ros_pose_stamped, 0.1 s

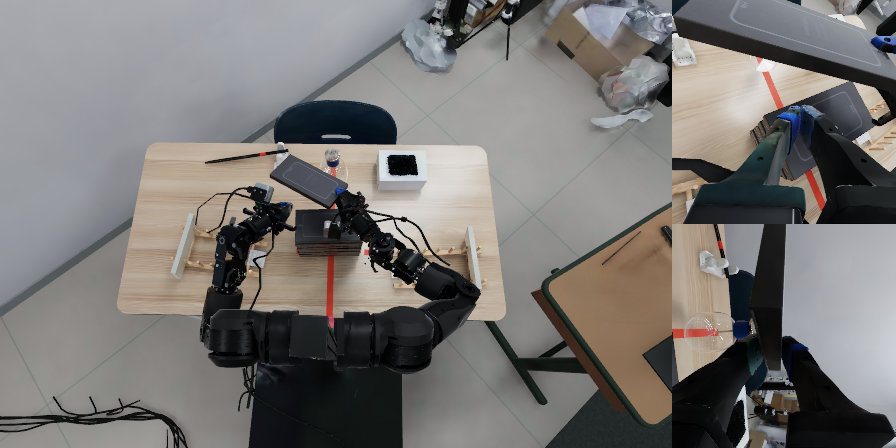R 383 -24 260, 81 56 -18, 29 -11 95, 13. L 343 100 263, 65 -54 -53, -42 -84 35, 0. Camera -37 -37 1210, 33 1 -94, 1 -100 -1
right_pose: {position: {x: 0.3828, y: -0.0242, z: 0.2597}, orientation: {x: 0.442, y: 0.630, z: 0.598, w: 0.223}}
right_gripper: {position: 0.0134}
left_pose: {position: {x: 0.3433, y: 0.1001, z: 0.2628}, orientation: {x: 0.868, y: -0.119, z: 0.408, w: 0.257}}
left_gripper: {position: 0.0000}

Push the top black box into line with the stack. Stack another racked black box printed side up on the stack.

right_pose: {position: {x: 0.3739, y: -0.0470, z: 0.2604}, orientation: {x: 0.376, y: 0.675, z: 0.595, w: 0.222}}
right_gripper: {position: 0.0000}
left_pose: {position: {x: 0.3333, y: 0.0981, z: 0.2352}, orientation: {x: 0.858, y: -0.199, z: 0.407, w: 0.241}}
